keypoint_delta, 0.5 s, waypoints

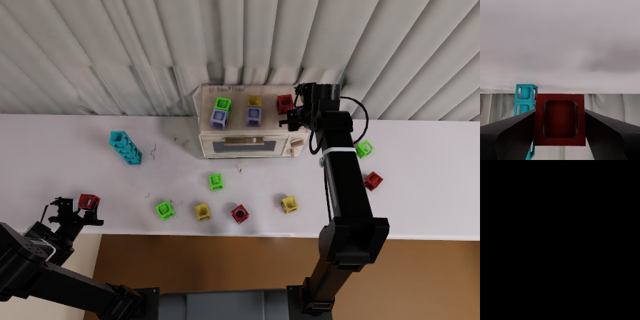R 189 695 452, -8 79 60, -99 0 -13, 45. L -510 894 237, 7 50 86, -100 1 8, 44. Camera 960, 0 91 41, 100 0 0

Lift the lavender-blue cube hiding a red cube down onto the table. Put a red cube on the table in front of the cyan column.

R609554453480500497520501502 L573512562506500495467501504
